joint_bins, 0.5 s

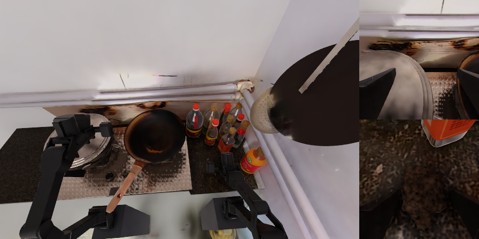R joints 1 62 16 -11 4 7, 240 -321 16, 54 -7 -84, -13 -99 0, 74. L joints -1 68 81 -42 -1 0, 357 307 357, 87 0 -49, 0 -100 0, 86. Camera -60 -62 885, 62 -3 -79, -6 -100 -2

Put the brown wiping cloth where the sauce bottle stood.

129 127 129 126 129 128 149 128 128 128 128 128 128 255
